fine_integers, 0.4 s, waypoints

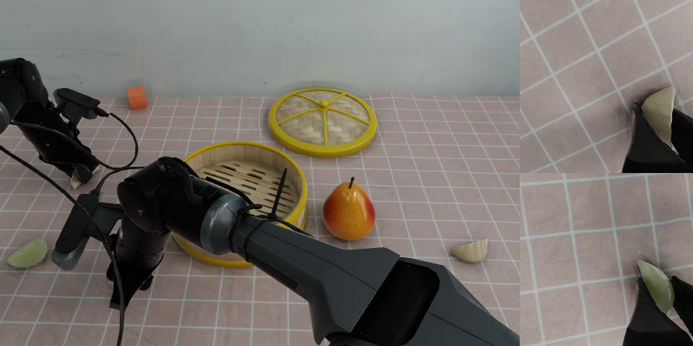R 357 192 19, 18 36 -92, 98 -16 12, 26. L 569 326 17, 23 -8 -97, -51 -86 -5, 24. Camera 5 12 532, 74 0 -68, -1 -100 -1
35650,19177,1900,-22151,-19204,-5583,2589,56921,32577,1709,29875,-8217,3868,2388

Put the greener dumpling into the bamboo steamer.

34702,17435,7690,-22153,-19199,-5538,1991,55754,32806,7693,29921,-8267,5272,1843
